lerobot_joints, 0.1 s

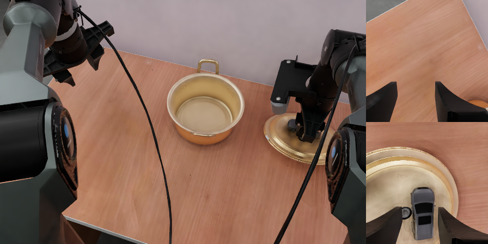R joints 4 123 -97 2 67 -82, 433 -111 53, 2 0 -100, 100 -4 2, 43. L joints 25 97 -82 -1 65 -32, 339 338 160, 21 12 -97, 85 -52 12, 47. Camera -27 10 658, 53 17 -83, 31 -95 0
{"right_j1.pos": 4.4, "right_j2.pos": 123.5, "right_j3.pos": -96.9, "right_j4.pos": 2.3, "right_j5.pos": 66.6, "right_j6.pos": -82.4, "right_grip.pos": 43, "left_j1.pos": 25.4, "left_j2.pos": 97.3, "left_j3.pos": -81.7, "left_j4.pos": -0.6, "left_j5.pos": 65.2, "left_j6.pos": -31.9, "left_grip.pos": 48}

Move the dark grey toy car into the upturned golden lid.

{"right_j1.pos": 4.3, "right_j2.pos": 118.6, "right_j3.pos": -95.2, "right_j4.pos": 2.6, "right_j5.pos": 66.4, "right_j6.pos": -82.6, "right_grip.pos": 44, "left_j1.pos": 25.4, "left_j2.pos": 97.3, "left_j3.pos": -81.7, "left_j4.pos": -0.6, "left_j5.pos": 65.2, "left_j6.pos": -31.9, "left_grip.pos": 48}
